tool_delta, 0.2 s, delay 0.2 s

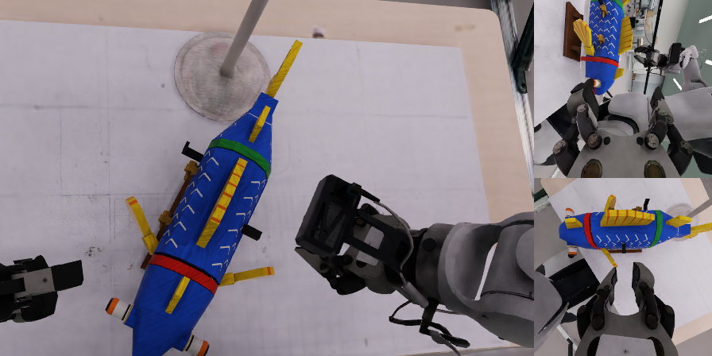R 228 649 129, -56 79 25, 40 -1 91, 27. L -25 639 76, 93 24 28, 24 -97 3, 89. Camera 852, 26 92 28, 96 -27 0

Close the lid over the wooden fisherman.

R505500486500500500501 L500500500500500500501
